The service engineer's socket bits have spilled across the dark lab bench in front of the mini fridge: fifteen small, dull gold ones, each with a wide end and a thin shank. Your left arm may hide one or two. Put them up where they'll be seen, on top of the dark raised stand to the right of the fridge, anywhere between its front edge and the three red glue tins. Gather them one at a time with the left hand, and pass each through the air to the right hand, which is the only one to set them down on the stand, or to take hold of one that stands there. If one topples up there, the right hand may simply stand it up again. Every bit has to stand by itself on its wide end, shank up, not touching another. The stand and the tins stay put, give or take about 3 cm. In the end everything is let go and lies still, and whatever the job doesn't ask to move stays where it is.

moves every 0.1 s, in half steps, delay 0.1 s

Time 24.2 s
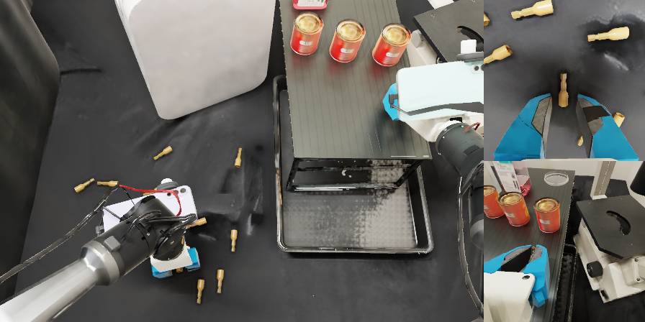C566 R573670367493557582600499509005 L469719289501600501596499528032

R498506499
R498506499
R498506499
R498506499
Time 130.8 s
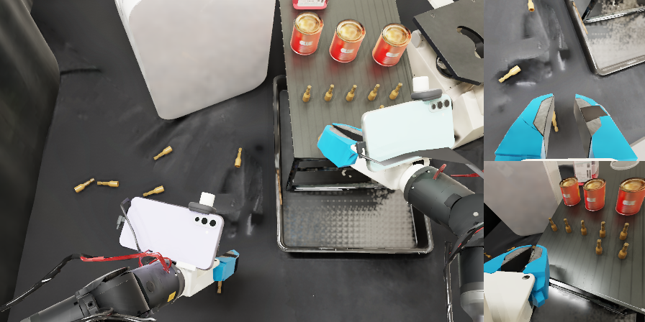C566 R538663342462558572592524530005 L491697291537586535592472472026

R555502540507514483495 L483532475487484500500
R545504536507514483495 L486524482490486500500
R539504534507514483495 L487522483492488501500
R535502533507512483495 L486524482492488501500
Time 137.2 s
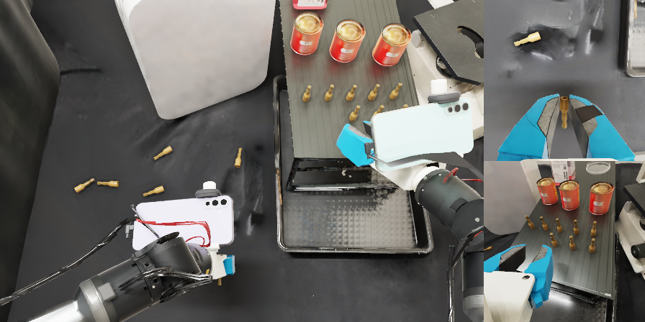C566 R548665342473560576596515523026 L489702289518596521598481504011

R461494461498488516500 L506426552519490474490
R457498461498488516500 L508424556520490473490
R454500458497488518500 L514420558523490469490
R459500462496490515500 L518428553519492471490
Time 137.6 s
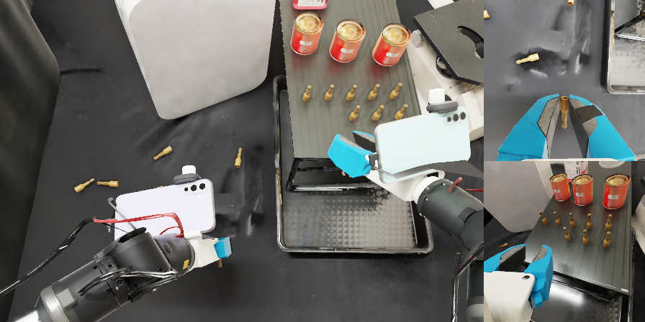C566 R543665337464559572593523528026 L489692297527591531595469509011

R453500460495488516500 L523434557519492467490
R448500456495488516500 L525440561522490464490
R441504452494486518500 L532454561524488458490
R437506451493486520500 L536470559525488456490
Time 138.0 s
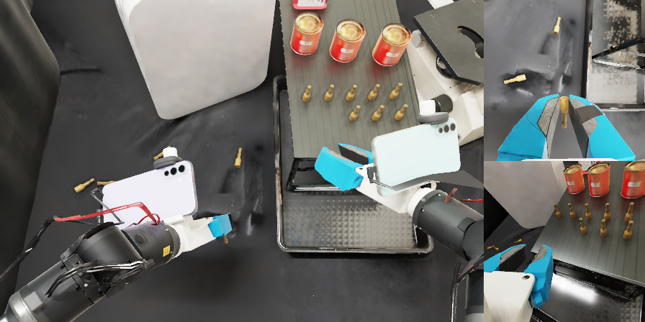C566 R536666331455558568589531532026 L491685306539583541588454510011

R434506451495484521500 L530480540496458445490
R431506452495484521500 L522478524466428435490
R431506452495484521500 L515474514444404424490
R430506453492484521500 L510474510437396421490
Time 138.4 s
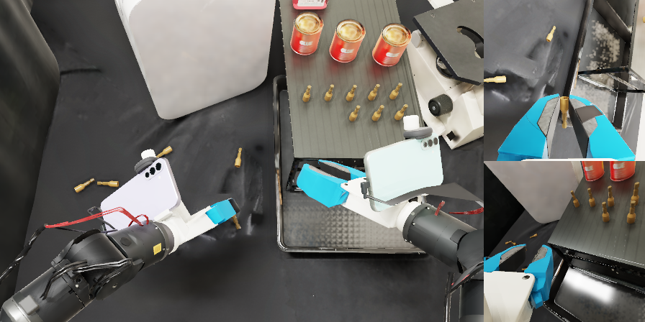C566 R528669324446556562584541536026 L494685311547575547568435534011

R429506455492484521500 L507476510432394420490
R431506456492484521500 L506476509436400425490
R447502468495488516500 L507476508456428442490
R455502474495488516500 L507478508464438451490
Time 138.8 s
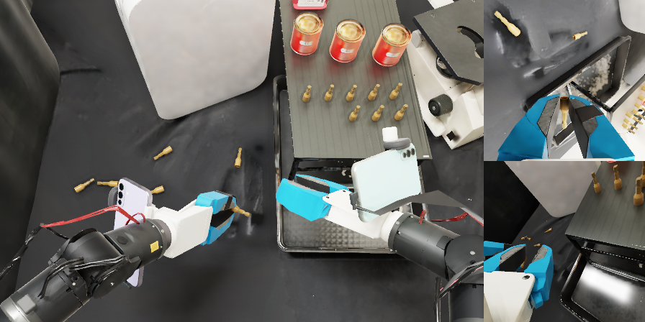C566 R518671319436554555577550540026 L495684312547574548509442581011

R458502476495488516500 L507478508468446456490
R458504476494488515500 L506476509469446457490
R463506480492490514500 L506476509476454462490
R472504484494492511500 L506476509484466471490
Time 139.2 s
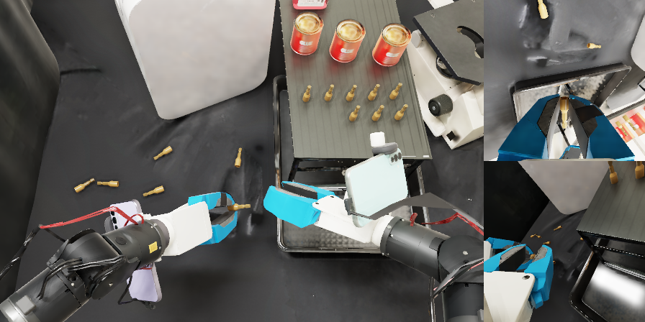C566 R513672316430551551572555543026 L495684312547575547472462588011

R474504488494492511500 L506476509484466471490
R474504488494492511500 L507474510482462467490
R472504487493492512500 L507476510477456463490
R471504486493492512500 L507476510476454462490
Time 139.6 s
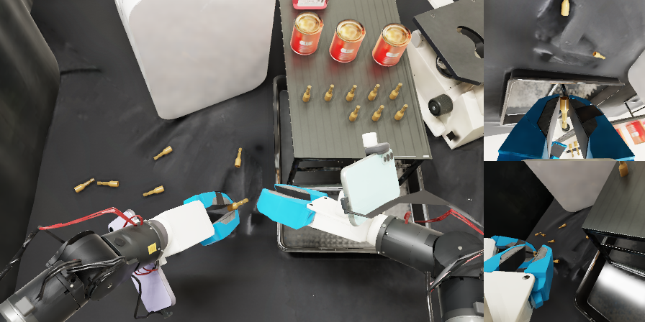C566 R510673315427549548568558544026 L494684312547575547450478584011

R472504487493492512500 L506476509479460465490
R480502490494494511500 L506474509489474474490
R486500489497496508500 L507474510499486484490
R489498492498496506500 L507474510504494491490
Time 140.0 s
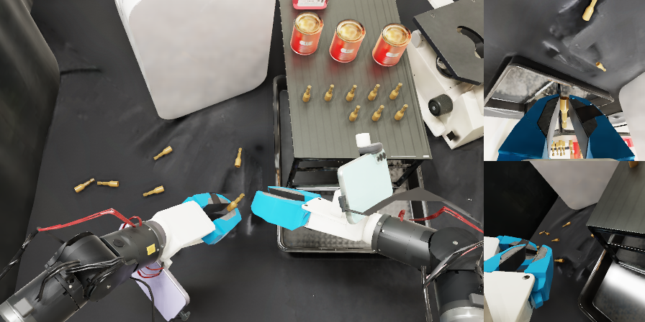C566 R508674315425548545565561544026 L494684313547575547433496574011

R489498492498498506500 L507474510506498492490
R490498493498498506500 L507474510508500493490
R490498493496498505500 L507474510509500494490
R493498492 L506478509506500495490
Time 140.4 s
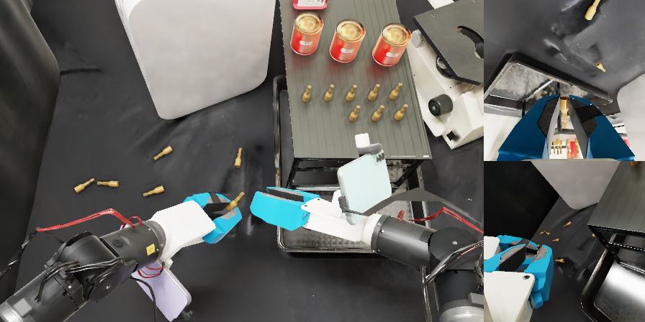C566 R507674314424547544565562544026 L494683313547574547431497573011

R495500494 L504486505
R497500498 L502492504
L502496501
L502496501
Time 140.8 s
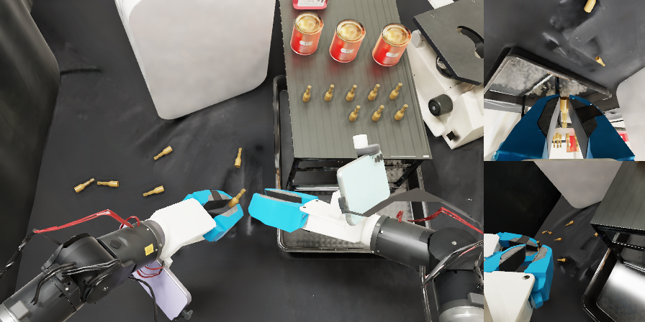C566 R506673314423547543563563545026 L495682314548573549431497573011

L502496501
hold
hold
R481510509
R460518517
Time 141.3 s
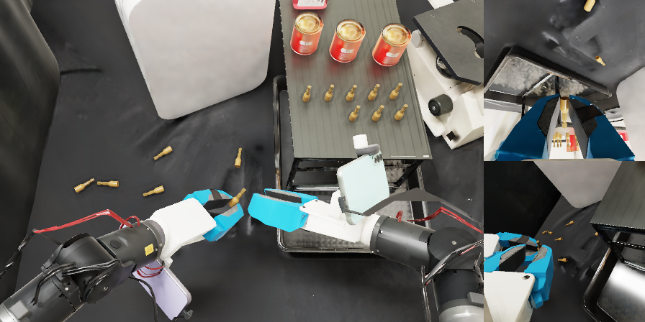C566 R506674313423547543563564544026 L495681314549572549431497573011

R458524523
R467524531
R485516524504504498494
R497508518504504498494
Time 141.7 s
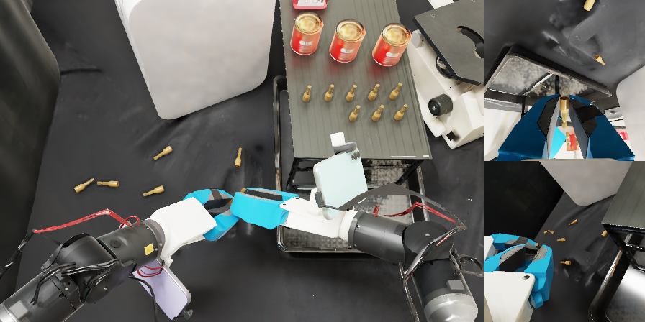C566 R498677315422547541562565544025 L495681314549572549431497573011

R503504510
R504502508
R505502506
R505504506
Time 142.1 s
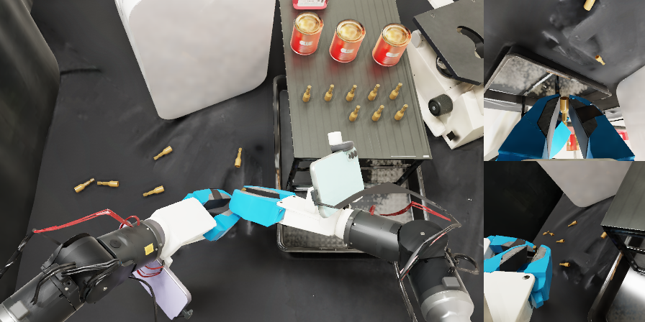C566 R498677316422546542562565544021 L495681314549572549431497573011

R504502505501500498494
R502500504501500498494
hold
hold
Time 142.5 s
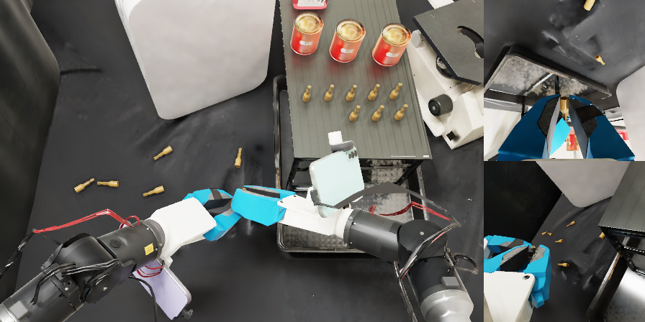C566 R498678317423547543563564544016 L495681314549572549431497573011

hold
hold
R502498501502500501484
R502498501502500501484
R500500500501500498495
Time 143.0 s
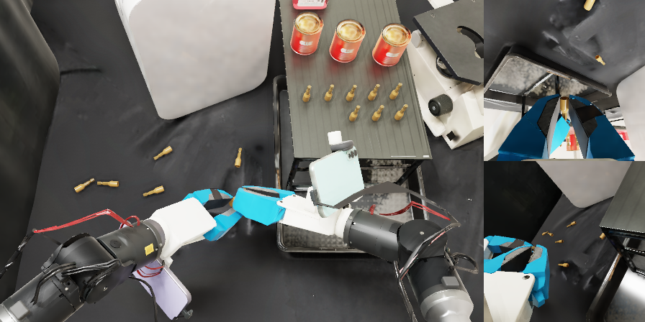C566 R498678317422547543563564545005 L495681314549572549432497573011

R500500500500500500495
R500500500500500500495
L500500500500498500516
L500500500500500500516
L499500502500498500512
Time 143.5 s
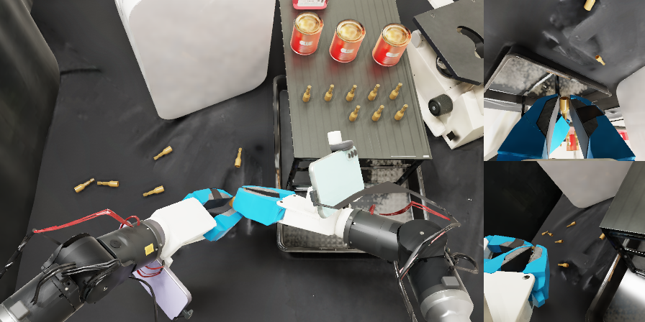C566 R498678317422547543563564545005 L495681314549572549431497573019

hold
hold
hold
hold
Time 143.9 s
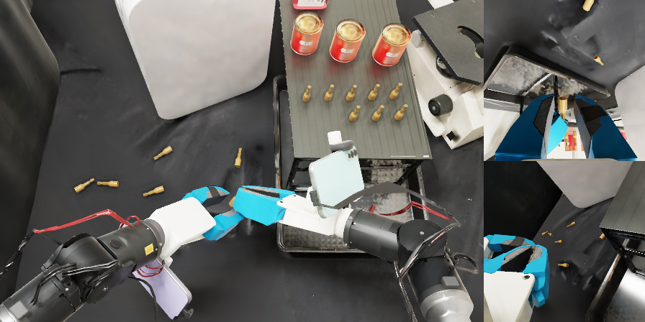C566 R498678317422547543563564545005 L495681314548572549431497572025

R510492500 L493488490
R517484500 L483476480
R529472511505508494495 L475476477494504508500
R533462517509514484495 L472488477488506516500
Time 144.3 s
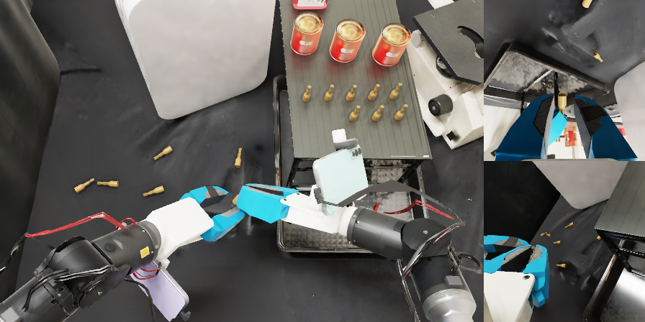C566 R500677318423547544564563544005 L494678313549571550431497572025

R541458528513518480495 L469508482485510524500
R552460541515520476495 L466524485481512529500
R557466544514518478495 L466546489479512529500
R559470544514518478495 L466558489479512529500
